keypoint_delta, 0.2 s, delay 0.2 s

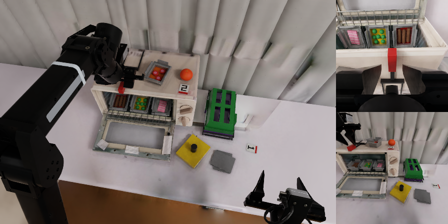R 284 569 159, 22 7 97, -97 3 22, 84. L -150 557 465, 7 91 41, -99 0 17, 39. Camera 793, 0 84 53, 100 0 0

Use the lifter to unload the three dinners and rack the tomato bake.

L501513506498499501499499501
